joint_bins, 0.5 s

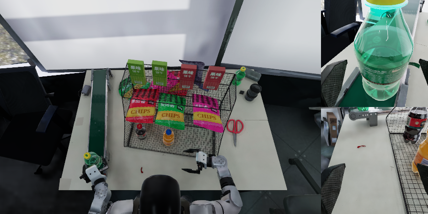R joints -19 -50 25 20 42 -19 74, 235 -107 117, 11 97 -21, 99 -12 -1, 83. L joints 39 46 9 -36 -53 -4 38, 213 334 157, 83 49 -26, 50 -86 -1, 83. Camera -4 -15 1108, 48 3 -88, 2 -100 -2

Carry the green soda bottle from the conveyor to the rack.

128 128 128 128 128 128 128 255 114 134 130 141 119 133 125 254
